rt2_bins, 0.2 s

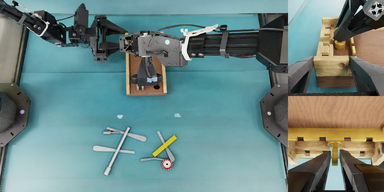R 240 2 57, 55 3 -83, -5 100 0, 7. L 252 69 52, 5 -99 -14, -100 -5 0, 45. Camera -134 -1 685, 28 1 -96, 1 -100 0

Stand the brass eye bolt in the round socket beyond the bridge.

0 129 128 125 128 128 128 255 128 128 128 128 128 128 255
